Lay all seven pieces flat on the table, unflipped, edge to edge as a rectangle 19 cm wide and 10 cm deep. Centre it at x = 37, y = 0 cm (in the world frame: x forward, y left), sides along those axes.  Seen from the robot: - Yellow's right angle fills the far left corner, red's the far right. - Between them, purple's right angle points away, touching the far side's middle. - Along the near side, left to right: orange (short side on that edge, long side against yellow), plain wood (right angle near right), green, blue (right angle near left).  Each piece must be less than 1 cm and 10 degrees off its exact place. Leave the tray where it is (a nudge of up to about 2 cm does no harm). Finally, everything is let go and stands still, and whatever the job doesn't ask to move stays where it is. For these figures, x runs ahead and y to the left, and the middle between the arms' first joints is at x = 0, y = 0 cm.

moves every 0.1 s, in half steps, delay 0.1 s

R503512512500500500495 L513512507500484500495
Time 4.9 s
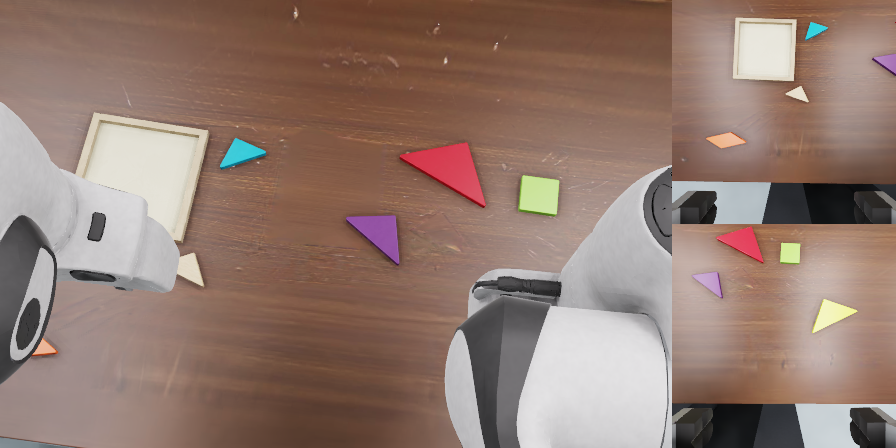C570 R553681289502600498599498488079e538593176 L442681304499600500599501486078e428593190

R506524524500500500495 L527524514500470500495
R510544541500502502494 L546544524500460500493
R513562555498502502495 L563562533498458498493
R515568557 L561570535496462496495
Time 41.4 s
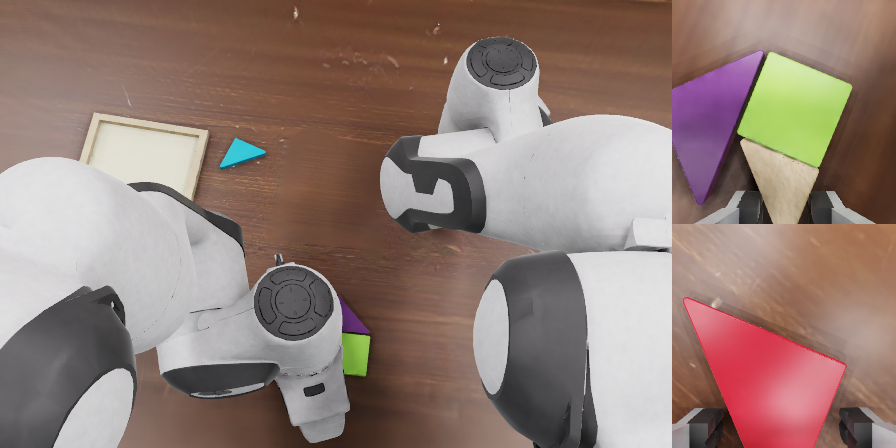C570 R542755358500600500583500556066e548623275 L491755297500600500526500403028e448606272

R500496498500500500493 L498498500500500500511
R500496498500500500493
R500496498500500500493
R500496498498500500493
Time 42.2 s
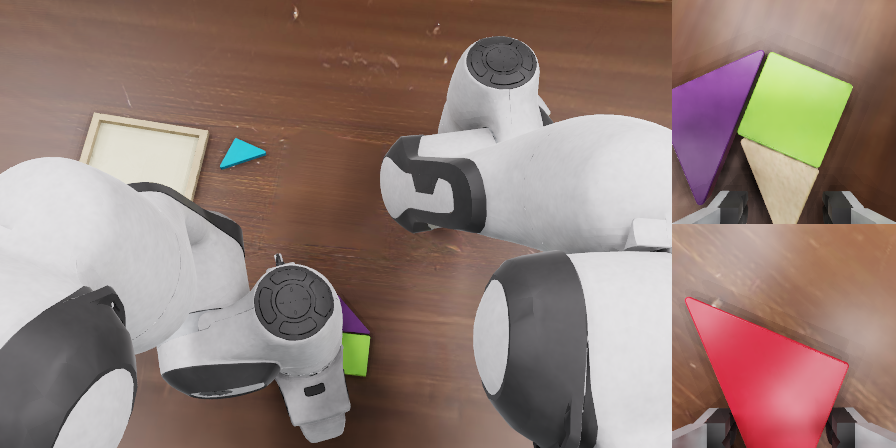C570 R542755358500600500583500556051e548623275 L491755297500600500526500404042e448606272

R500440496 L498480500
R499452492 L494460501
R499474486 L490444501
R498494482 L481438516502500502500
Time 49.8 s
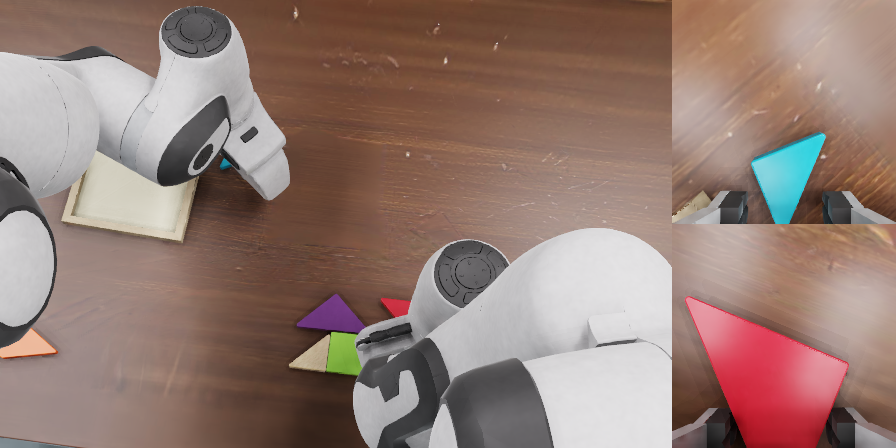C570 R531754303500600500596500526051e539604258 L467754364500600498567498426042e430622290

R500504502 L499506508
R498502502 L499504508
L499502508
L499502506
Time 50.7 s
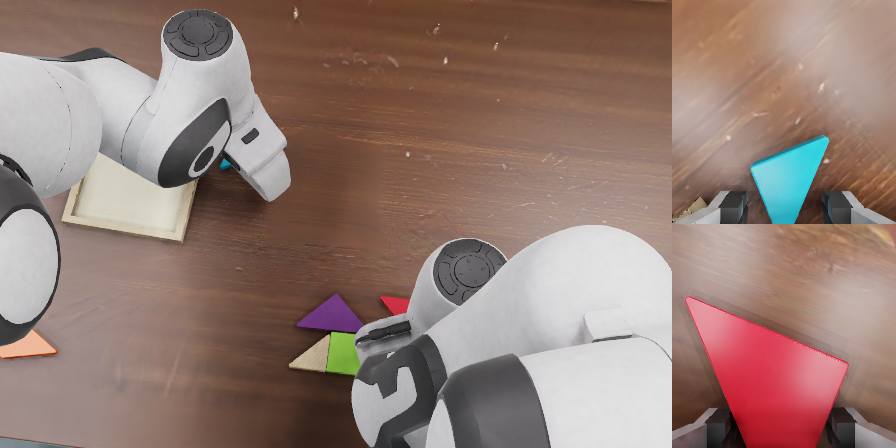C570 R531755304500600500597500526051e539605258 L467755365500600499567499426042e430623290

hold
hold
hold
hold
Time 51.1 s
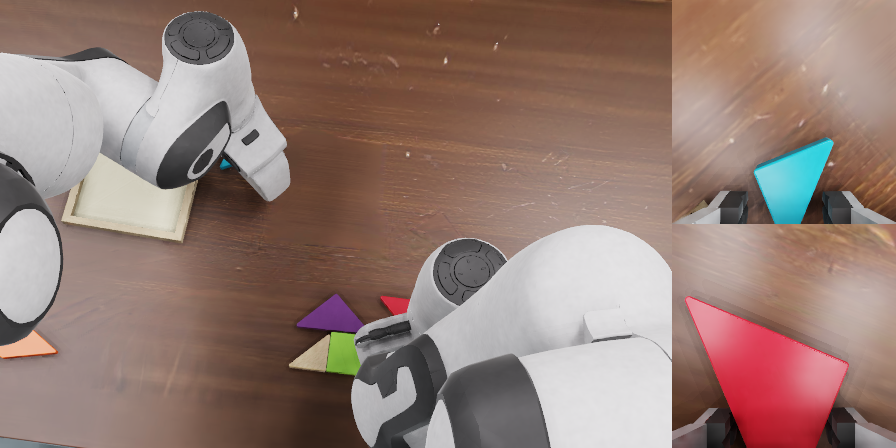C570 R531755304500600500597500525051e539605258 L467755365500600500567500426042e431623290

hold
R500498498500498500517 L500500498500500500495
R502498498500498500517 L500500498500500500495
R502498498500498500512 L500500498500500500493
R502498498 L500500498500500500493
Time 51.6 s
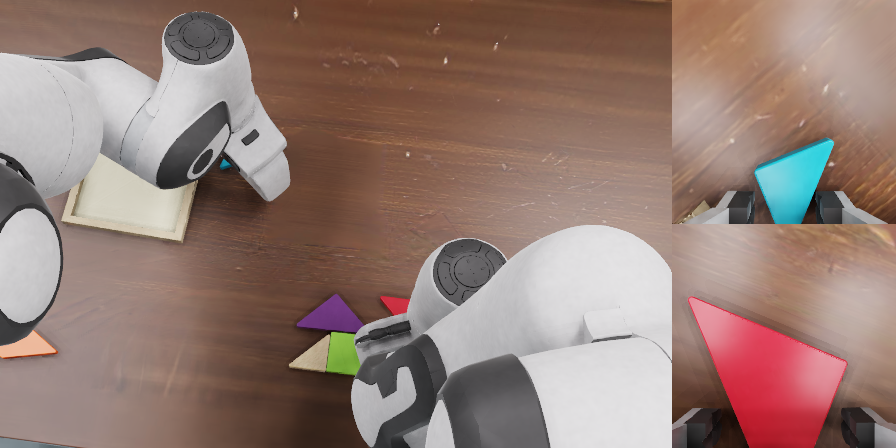C570 R531755304500600500597500526069e539605258 L467755365500600500567500425035e431623290

R502498498 L500500498500500500495
R502498498 L500500498500500500493
R502498498 L500500498500500500495
R502498498 L500500498500500500493
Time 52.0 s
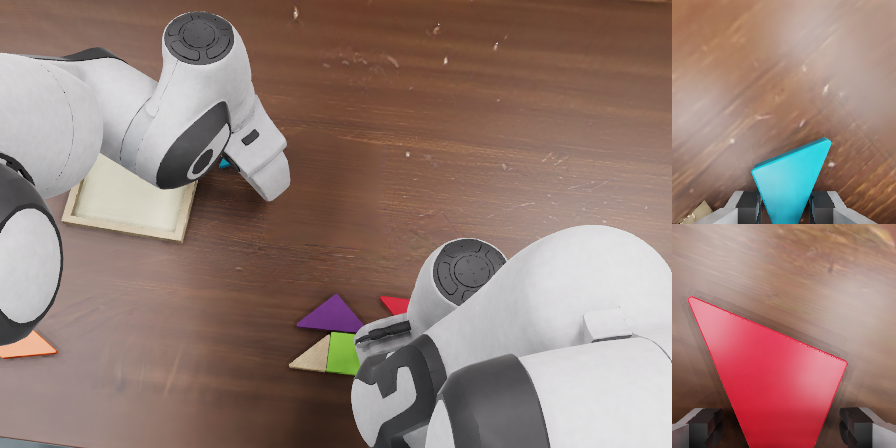C570 R531755304500600500597500526067e539605258 L467755365500600500567500426026e431623290

R502498498 L500500498500500500506
R502498498
R502490498 L500470498
R502480498 L500440498
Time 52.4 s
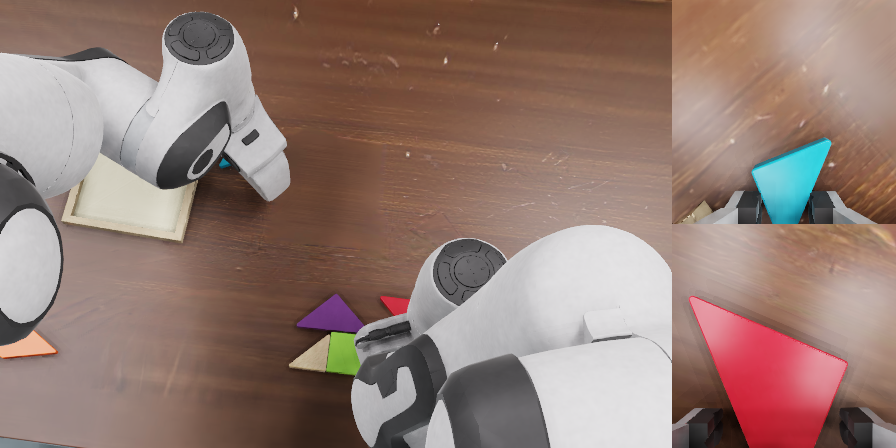C570 R531755304500600500596500526067e539605258 L467755365500600500567500426026e431623290

R502480498 L500438498
R502458498 L505436486498490500500
R502438498 L509442467496480498500
R510432497498494500500 L521452444494466499500
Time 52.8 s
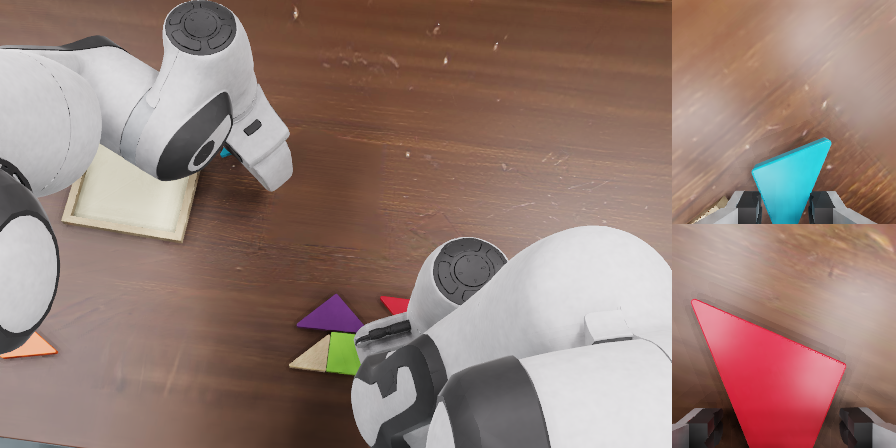C570 R531754304500600500596500527067e539604258 L468750367499600503567502426026e431621289

R520432494498488498500 L532458429494456499500
R535442491498480498500 L543462416494450499500
R547452490498474498500 L550464409496448498500
R557462491498468500500 L548466408496446498500
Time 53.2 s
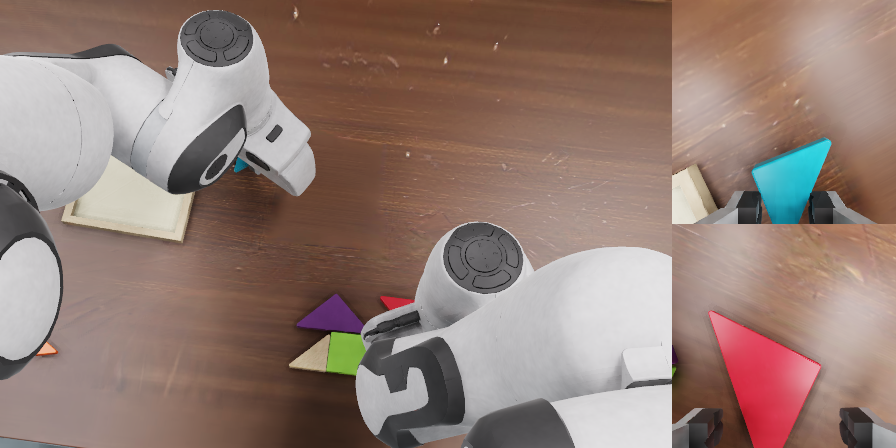C570 R533747306500600501594500533067e541600251 L473746360499600501582501442026e434616284

R564468493498466500500 L546468408498446498500
R566470494498466498500 L542468408498444498500
R566472494498466498500 L540470410498444498500
R564472497498466498500 L540472410498444498500
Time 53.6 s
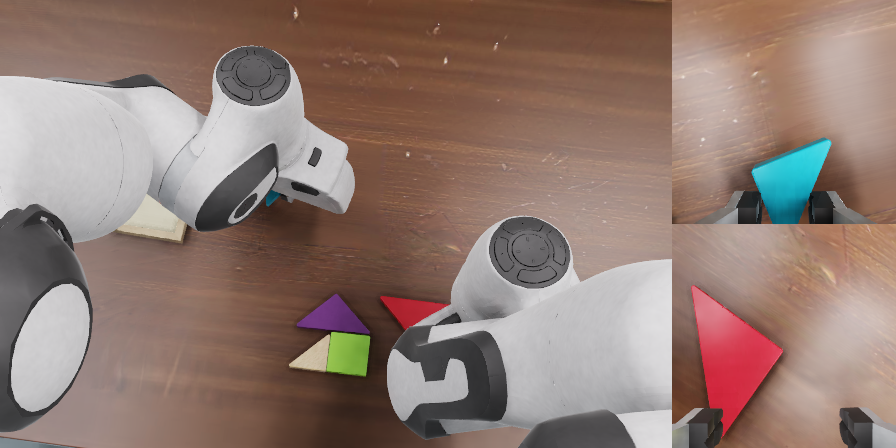C570 R543744306499600501587500549067e546598248 L482745348500600501594501467026e440611279

R562474497498464498500 L540474410498446498500
R564474498498464498500 L543476412498446500500
R564476502498464496500 L543478412498446500500
R565476504498464496500 L543478412500444500500
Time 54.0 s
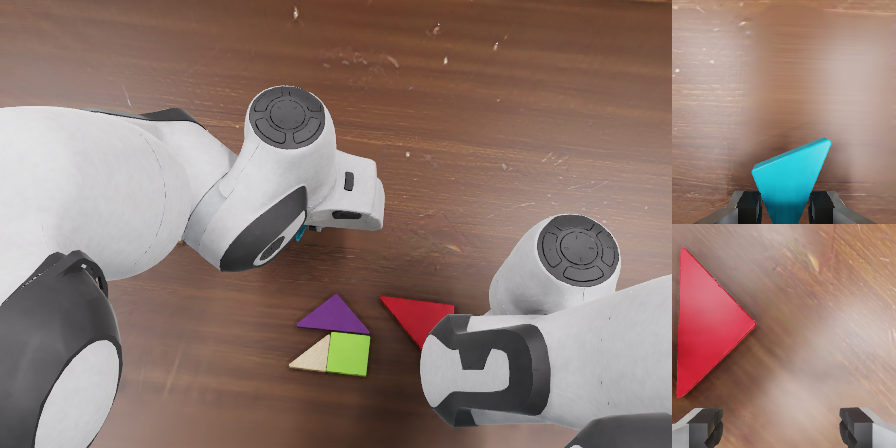C570 R552743306499600501577500564067e551597247 L491744336499600500600501494026e446607274

R565478506498464496500 L543480412500444498500
R565480506498464496500 L541480412500444498500
R567482506496464496500 L541482414498444498500
R567484506496462496500 L539482416498446498500
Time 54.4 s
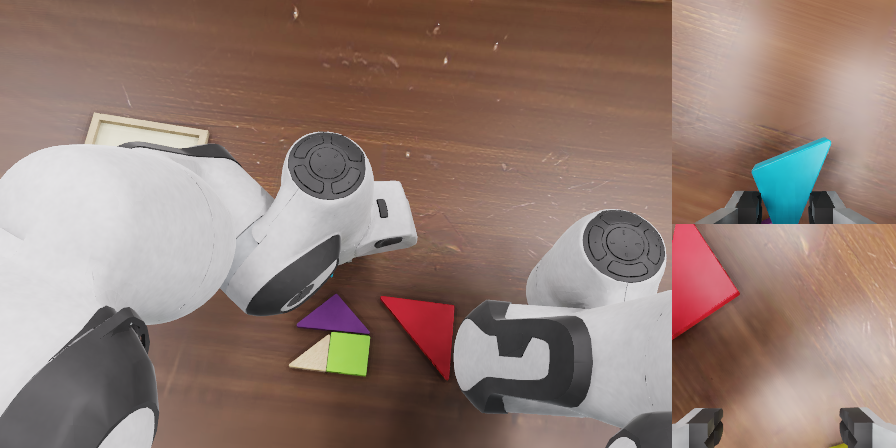C570 R562742307499600502564500576067e555597245 L499743325499600501598500522026e452604269

R567486506496462496500 L539484416498446498500
R567490508498462498500 L539486416498446498500
R567494508496464498500 L541488416498444498500
R567498508496464498500 L541490416498444500500
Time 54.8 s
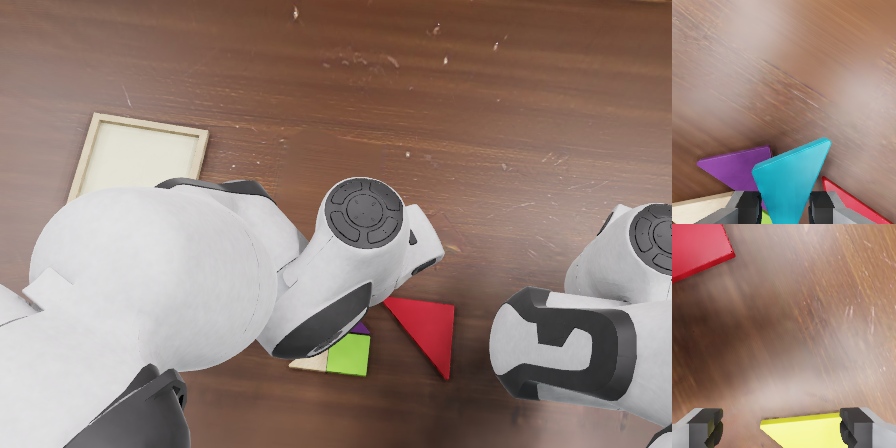C570 R570741308499600502551499586067e558597244 L506743315500600501590500544026e457603264

R567502510496464498500 L541492416498444500500
R565508512496462498500 L539494418498444500500
R561514513496464500500 L534496427500448498500
R545516512496474500500 L519494446500462498500
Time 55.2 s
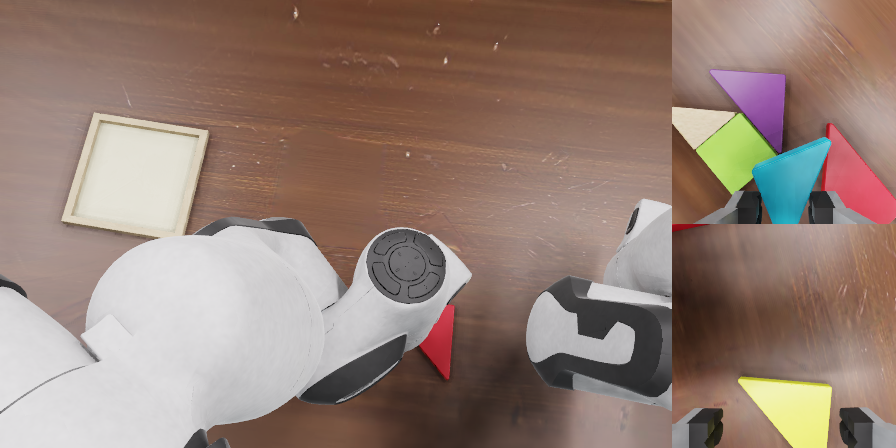C570 R581739308500600502532498595067e562598242 L516744302499600501572500570026e463603259

R543518512496474500500 L511498459498462498500
R541518511496474500500 L505504469498462498500
R539518511496476500500 L502506474498464498500
R533518509494480501500 L498512480498474500500
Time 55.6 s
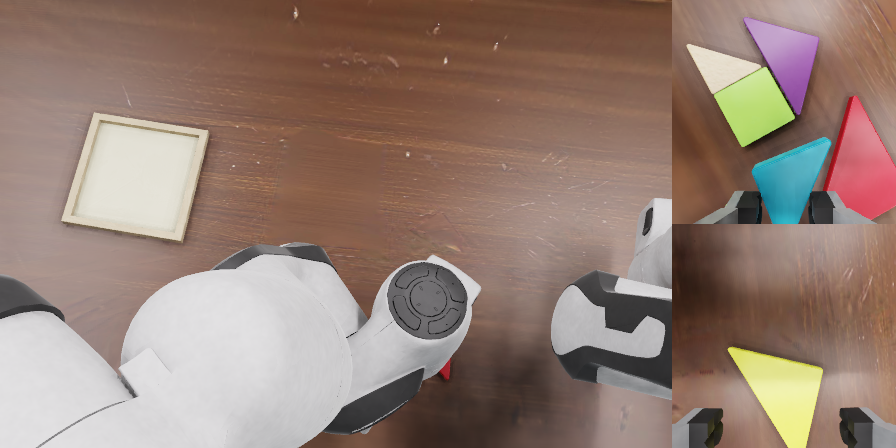C570 R587740309500600502520498598067e566599243 L519745296500600501558499582026e466603256

R525518508494484501500 L497518484496484500500
R517518509496486500500 L495524490496492500500
R515516509496486500500 L496526494496494498500
R515516507496486500500 L496528494
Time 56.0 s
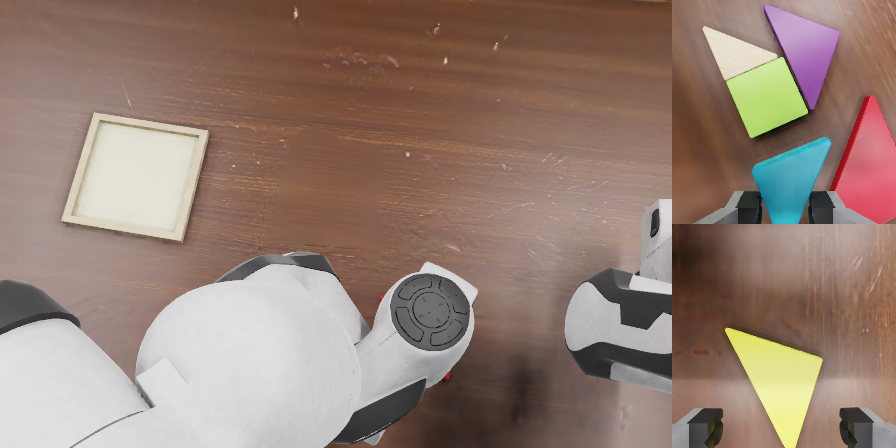C570 R590742309500600501513499599067e569601244 L519747294499600501552499585026e468603255

R515516507496486500500 L498528496
R515514507496488500500 L500524496
R512512505496492500500 L500518496
R510510505 L502512498
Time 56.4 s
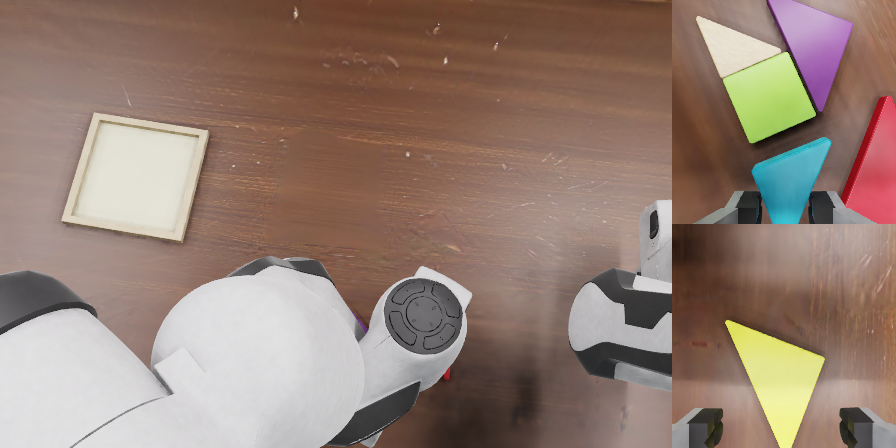C570 R591743310500600501508499600067e570601245 L519750294500600501552499586026e470605257

R508508505 L504506498
R508508505 L504504500
R508508505 L504504500
R506506503 L504504500
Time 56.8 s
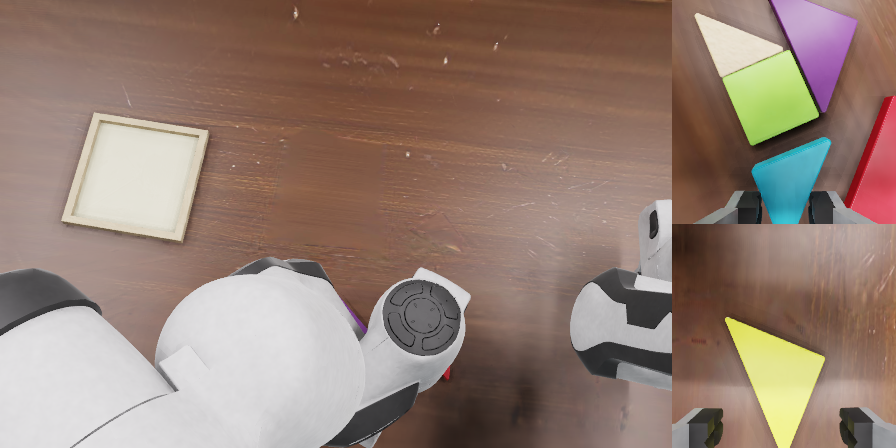C570 R592743310499600501506499600067e571602245 L519751294500600501551499586026e470605257

R506506503 L504504500
R504506502 L504504500
R504504502 L504504500
R504504502 L502504500
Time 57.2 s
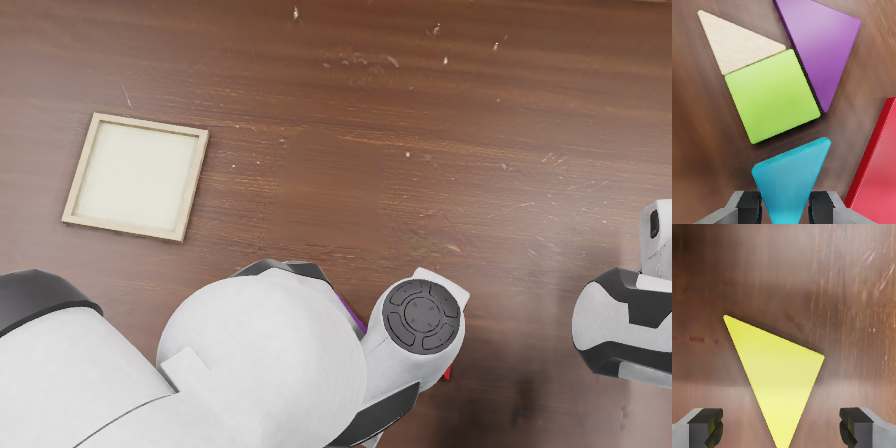C570 R592744310499600501506499600067e571602245 L519751294500600501550499587026e470605257

R504504502
R504504502
R504504502
R504504502
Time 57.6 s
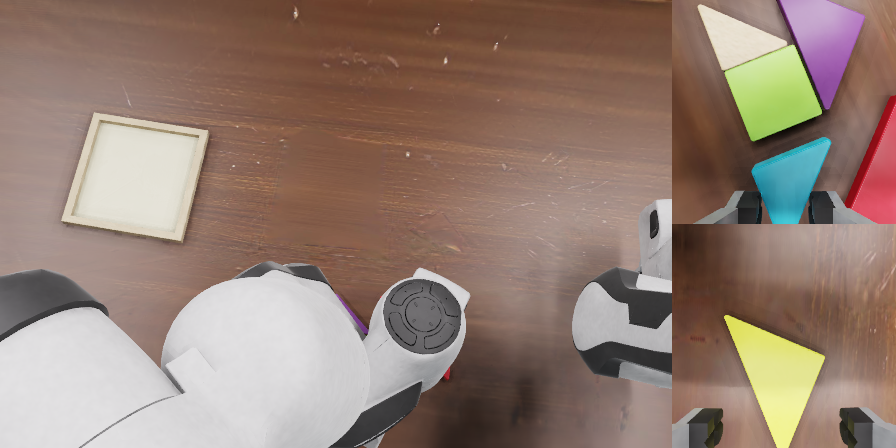C570 R592744310499600500505500600067e571602245 L519751293500600500549500587026e471606257

R502504502
hold
hold
hold
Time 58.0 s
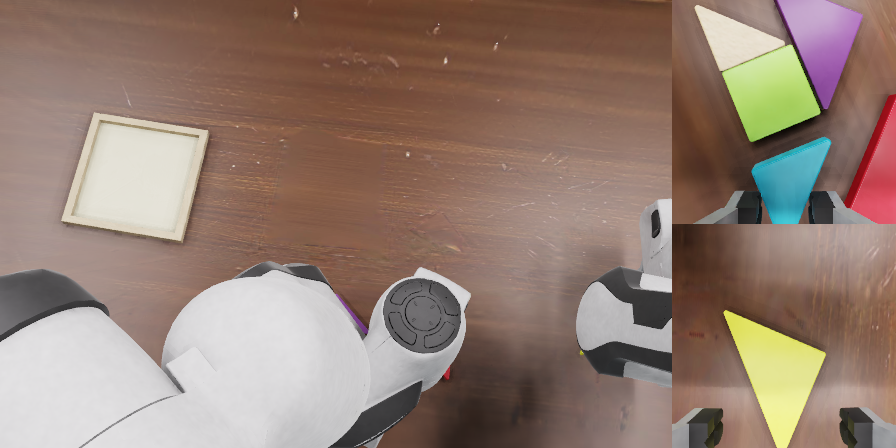C570 R593744310499600500505500600067e572603245 L519751294500600500550500587026e471606257

hold
hold
hold
hold
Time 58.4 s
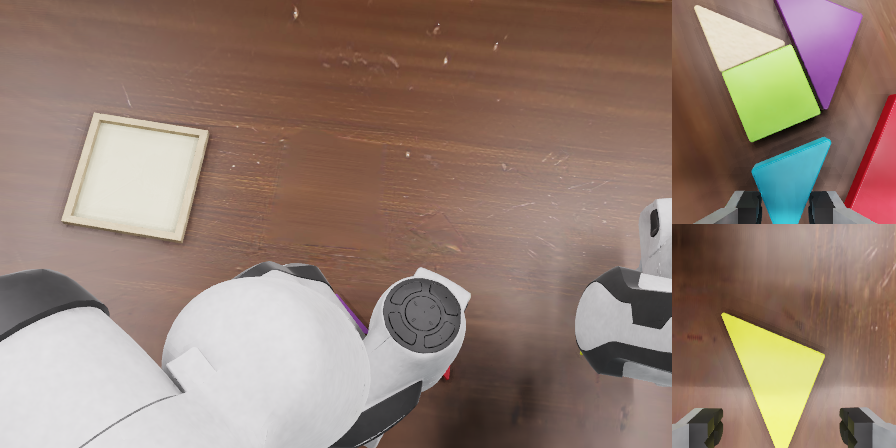C570 R592745310499600500505500600067e573603246 L519751294500600500550500587026e471606257

R502512500 L500510500
R504526502 L500520500
R504540502 L500522500
R504548502 L502518502
R503546506 L504512502
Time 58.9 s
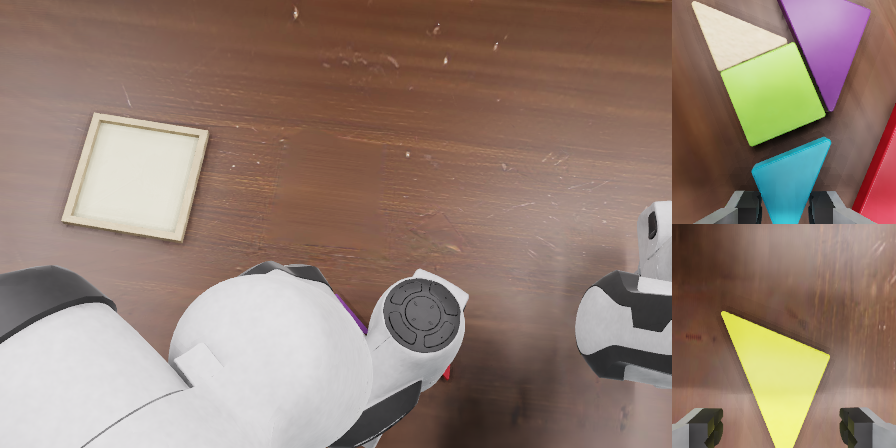C570 R593747310499600498505502600067e574604247 L519753293499600499550501587026e472607258

R501540508 L504506502
R501534508 L504502502
R503524508
R503518508506500497500 L498498502
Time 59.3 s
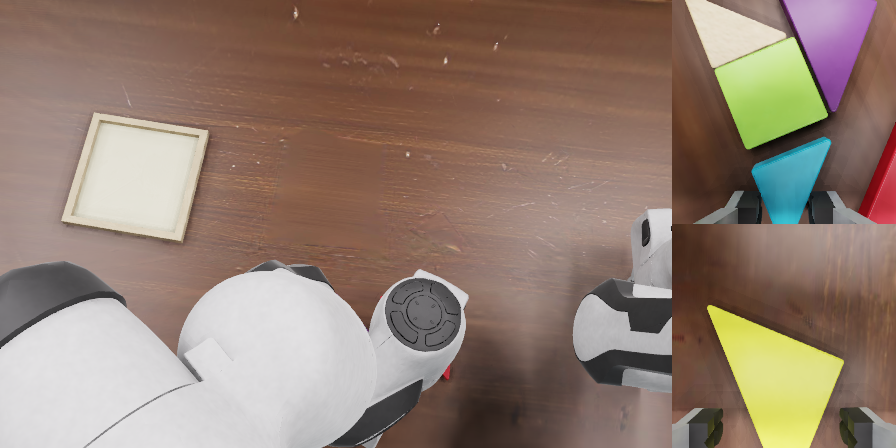C570 R592752310498600498506502600067e576608250 L519754294499600499550502587026e472608259

R504514506506500497500 L492498503
R503512506506500497500 L488498503
R503508506 L488498501
R503506506 L486500499
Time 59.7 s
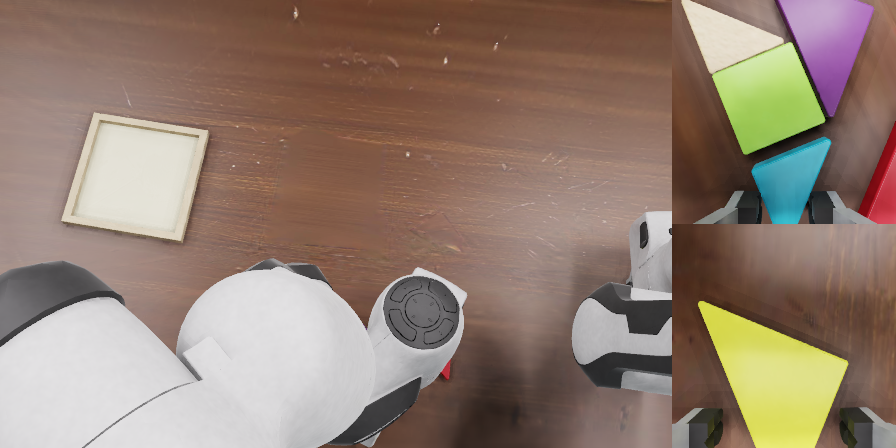C570 R593754310499600498506502600067e577609251 L518754294499600499550502587026e472608259

R503504506 L488500497
R503504506 L490500495
R503504506 L492500495
R500504504 L492498495
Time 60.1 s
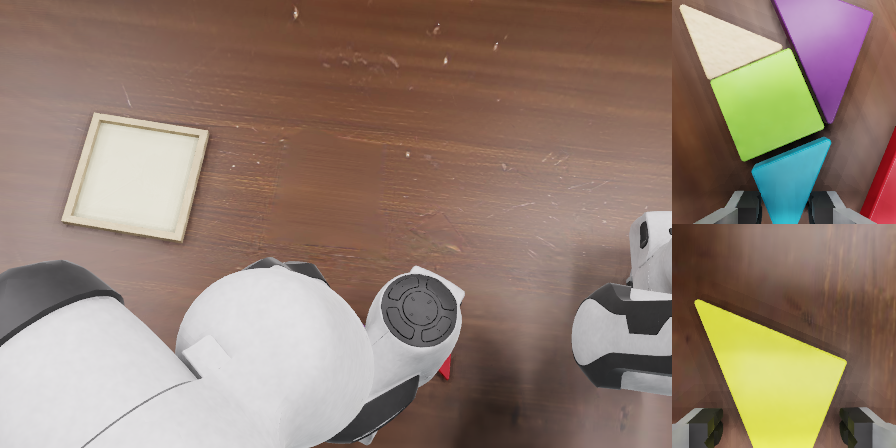C570 R593754310499600499506501600067e576609252 L518754295499600499550501587026e472608259

L492498495
L492498495
L492498495
L492498497
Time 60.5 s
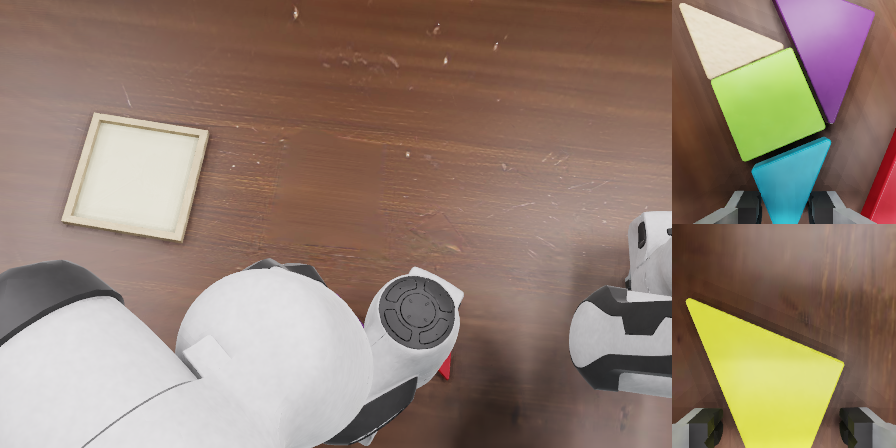C570 R593755311500600500505500600067e576610253 L517754295499600500550501587026e472608259

L492498497
L494498497
L494498497
L494498497
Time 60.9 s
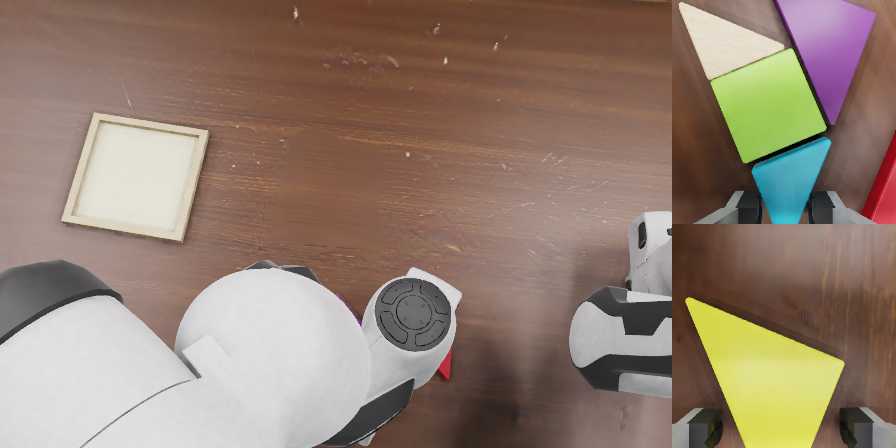C570 R593755311500600500506500600067e576610253 L517755295500600500550500587026e472608259

L494496495
L492494495
L492494495
L492494495
L492494495
L492494495
L494494495
L497494494
L502494496
L504494498
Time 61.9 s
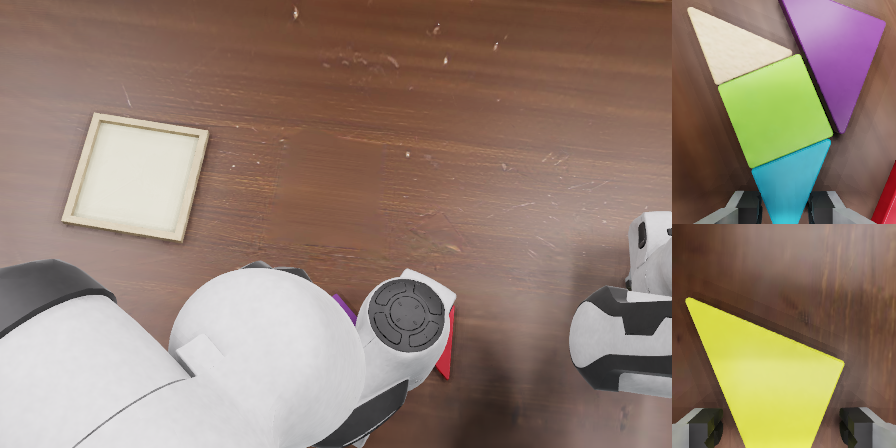C570 R593755311500600500506500600067e576610253 L516755294500600500550501587026e472607259

L506494499
L506494501
L508494501
L508494501
L508494501
L508494501
L508494501
L506494501
L506494503
L504496504
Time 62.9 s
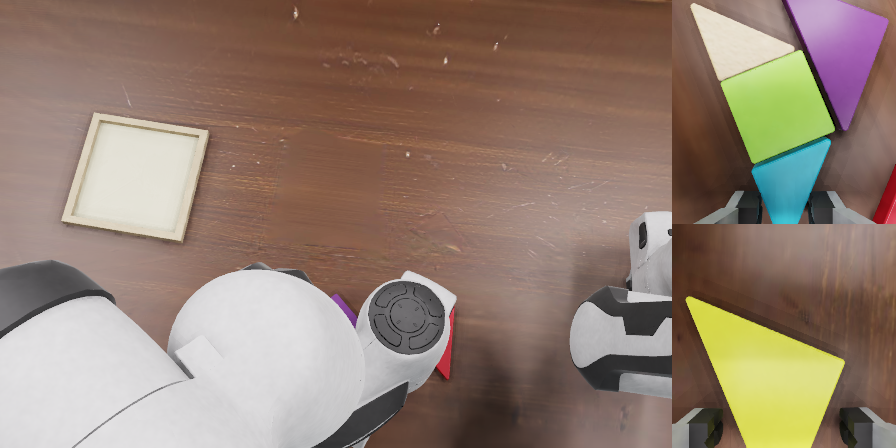C570 R593755311500600500506500600067e576610253 L516754294500600500550501587026e471607259

L502498504
L502498502
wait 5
R500498498500500500495 L502498502500500500517
R500498498500500500495 L502500502500500500517
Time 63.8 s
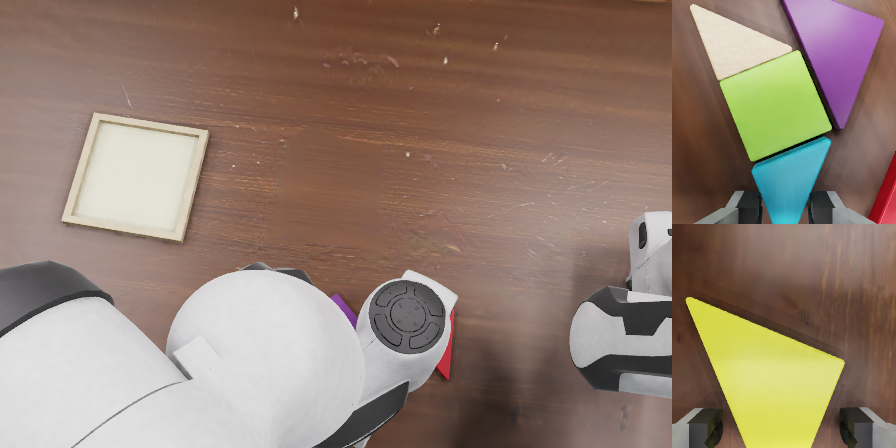C570 R593755311500600500506500600065e576610253 L516754294500600500550500587029e471607259

R500498498500500500493 L502500502500500500510
R500498498500500500493
R500498498500500500493
R500498498500500500493
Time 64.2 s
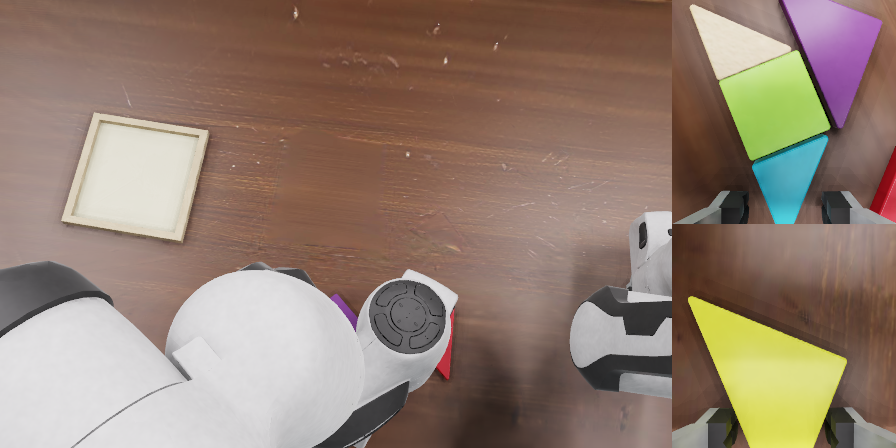C570 R593755311500600500506500600050e576610253 L516754294500600500550500587041e471607259

R500498498500500500495
R500498498500500498495
R500468500500500498506 L500490502
R500438500 L502482502
R500440498 L500482500
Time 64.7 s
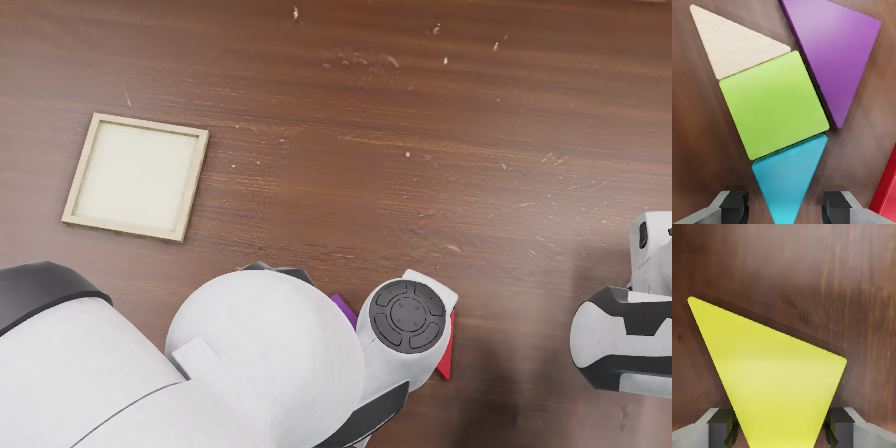C570 R593754311500600501506499600049e576609252 L516753294500600500550500587041e471607258

R483442493496498500500 L498468498
R465454491 L496456496
R437466493496494502500 L478454496
R415474497496494502500 L459454495498498502500
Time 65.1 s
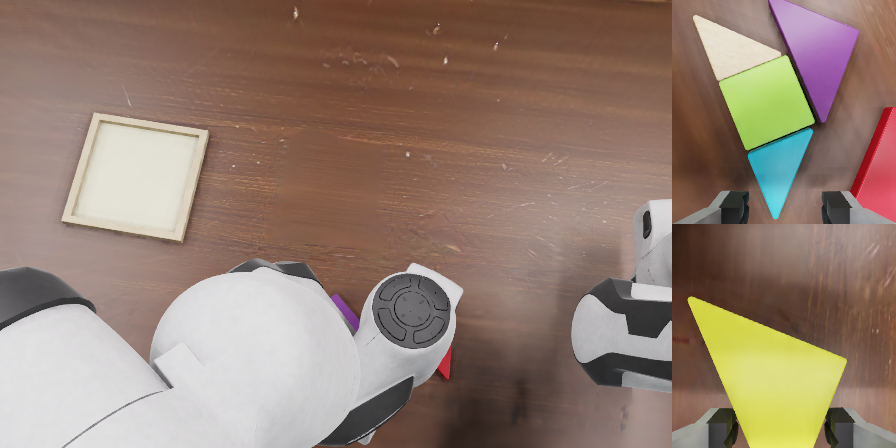C570 R592747311501600501505498600049e573604247 L517750295501600500550499587041e469605257

R426482498496496500500 L453466494
R420484501496498500500 L435474494498496502506
R416484503496498500500 L421480495498494502506
R414484503498498500500 L417484495498494502500
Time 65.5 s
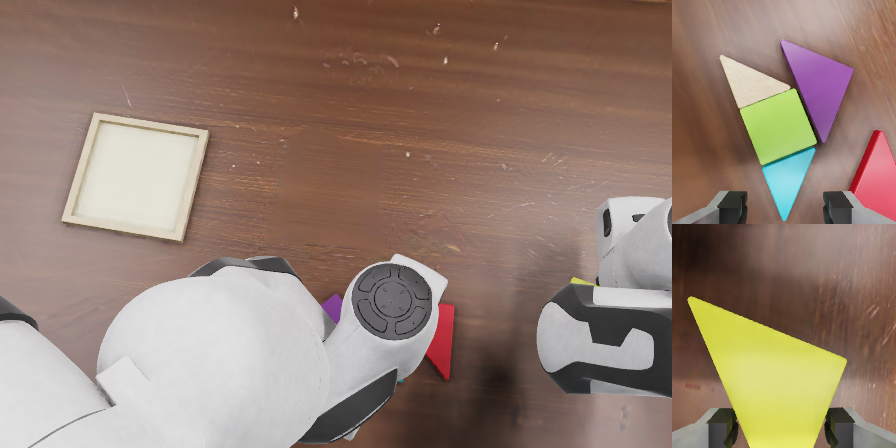C570 R579744311500600501500499600049e568602246 L511745296501600501549499587045e463600254

R412484504498498500500 L407484498
R412484504498498498500 L404484500500496500500
R412484504498498498500 L400484503502494500500
R410486506500498498500 L396484503502494500500
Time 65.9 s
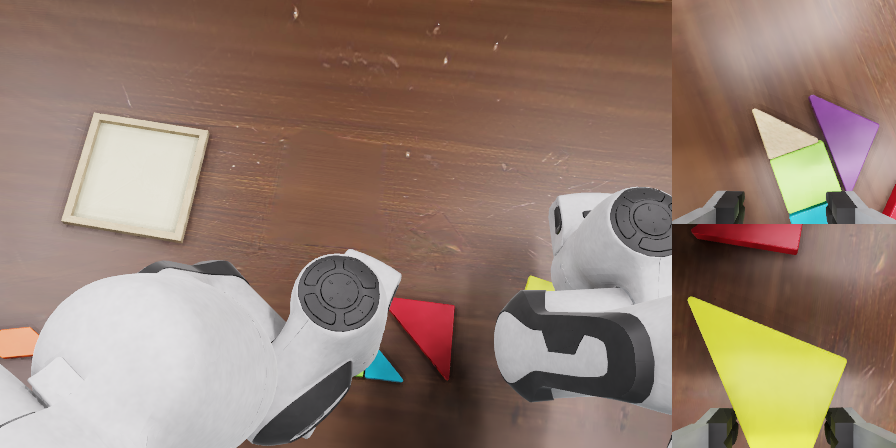C570 R566743312499600500497500600049e563600247 L499743296499600499547501588046e458597253

R410486506500498498500 L396486501
R410488506500496498500 L398486501502494498500
R410488506 L398488501502494498500
R410490506500496498500 L398488501502494498500
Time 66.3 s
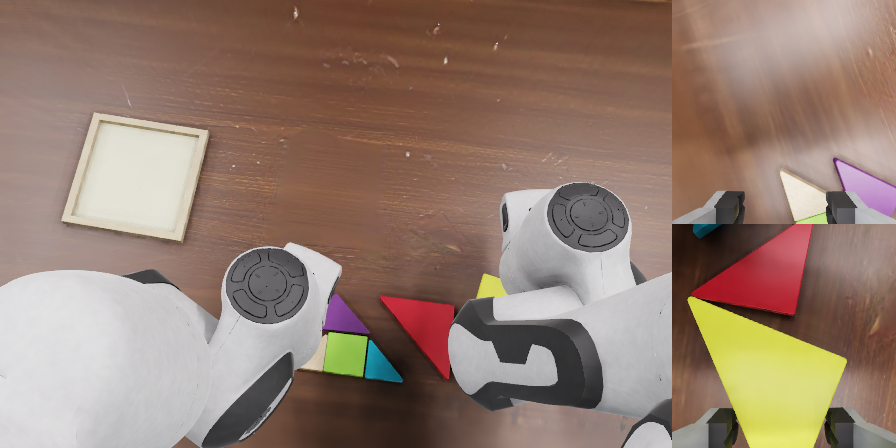C570 R552742313499600500494500600049e557599248 L484742297499600499544501590046e451595251

R412490506500496498500 L398488501
R412490506500496498500 L398490503502494500500
R412492506500496498500 L400490503
R412492506500496498500 L402492502502494500500
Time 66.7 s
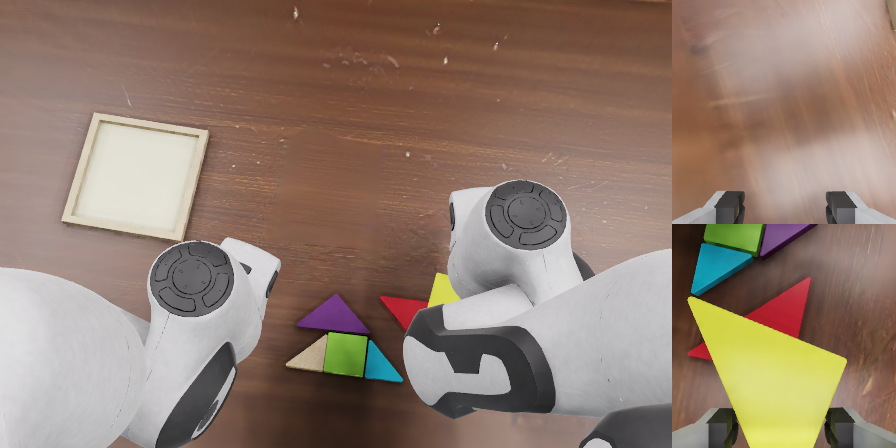C570 R539742313499600500491500600049e553599249 L468741299499600499541501591046e445593250

R412492508500494498500 L402492502
R412494510500494496500 L402494502502494500500
R413494514500494496500 L402494502502494500500
R411496518498496496500 L402496502502494498500
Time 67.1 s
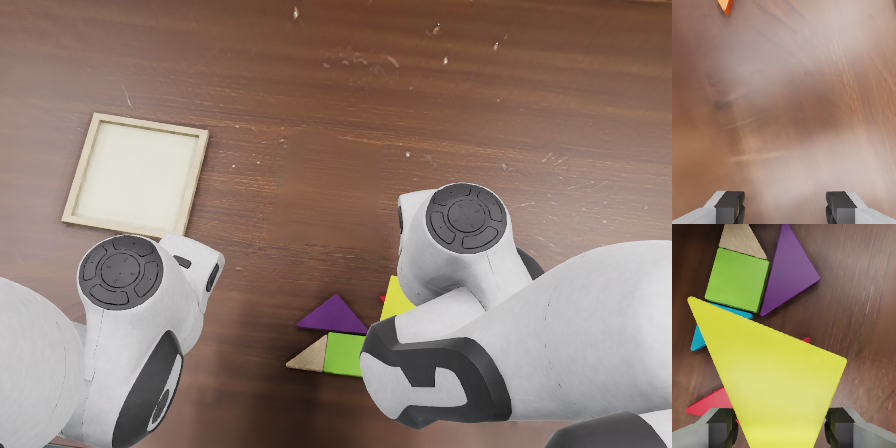C570 R525741312498600501487499599049e548599250 L454740300499600499539501592046e440592249

R409498518498496496500 L402496502502494498500
R409502520498494496500 L402496502
R407506518498494496500 L402498502504496500500
R407512518496494498500 L404500504504494500500
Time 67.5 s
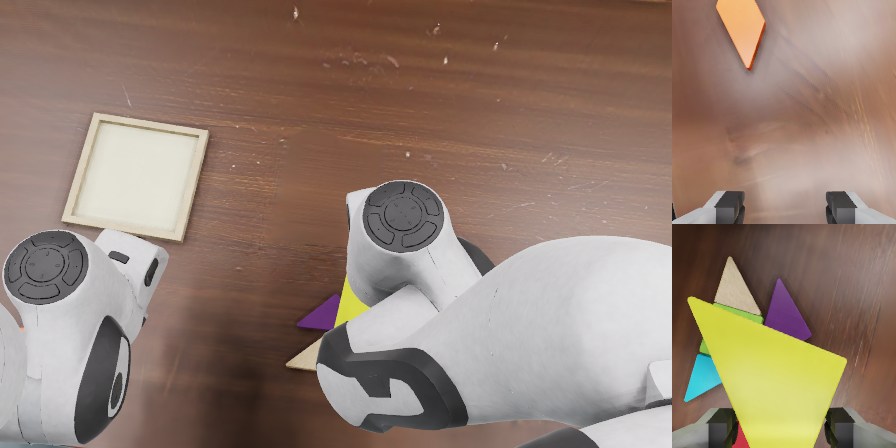C570 R512740313499600502484498599049e543599250 L438740301500600499536501593046e435592250

R405518518496496498500 L404502504502494500500
R401522521496496498500 L404504504
R395528521496494498500 L402508506502494502500
R401530521494494499500 L411510510
